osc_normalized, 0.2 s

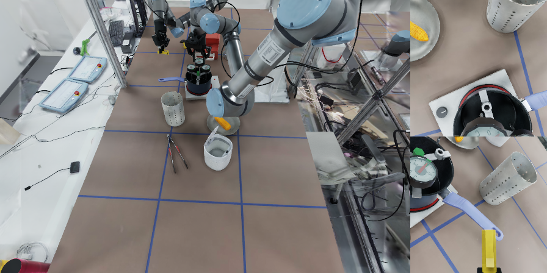R 689 -64 238, -4 67 -74, 54 64 55, 15. L 447 66 268, 0 1 -100, 96 -27 0, 56. Camera 369 1119 1017, 3 -57 -82, -100 -4 0

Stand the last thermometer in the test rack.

[0.000, 0.000, 0.000, 0.000, 0.000, 0.000, 0.99, 0.012, 0.004, -0.050, 0.003, 0.000, -0.004, 0.62]
